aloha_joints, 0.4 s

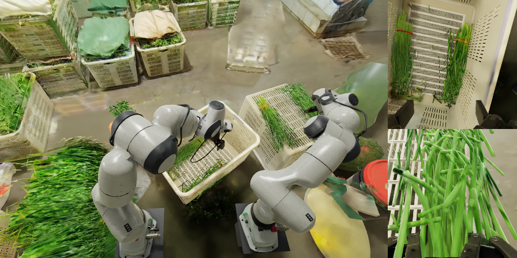R joints -53 62 16 -68 18 145 -79, 666 -817 56, 51 7 -86, 28 -96 9, 54. L joints -51 20 6 -122 -7 141 4, 394 -108 102, -4 -3 -100, -70 -71 5, 87. Camera -186 37 1144, 56 -3 -83, -6 -100 0
[-0.894, 0.348, 0.098, -2.137, -0.124, 2.455, 0.068, 1.00, -0.923, 1.074, 0.285, -1.185, 0.316, 2.535, -1.375, 0.61]

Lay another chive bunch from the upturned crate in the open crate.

[-0.927, 0.332, 0.123, -2.140, -0.064, 2.451, -0.002, 1.00, -0.917, 0.890, 0.276, -1.433, 0.346, 2.623, -1.287, 0.15]
